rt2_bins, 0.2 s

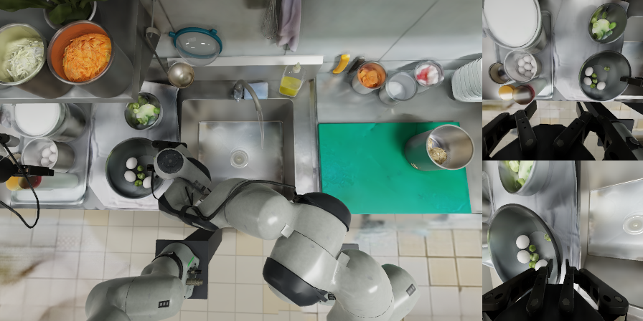R 372 355 83, 0 37 -93, -1 -93 -37, 31. L 343 691 299, 0 -1 -100, 0 -100 1, 88. Camera 299 0 1018, 12 5 -99, 1 -100 -5

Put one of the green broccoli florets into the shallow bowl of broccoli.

0 128 125 135 128 127 128 150 130 122 125 130 127 123 0
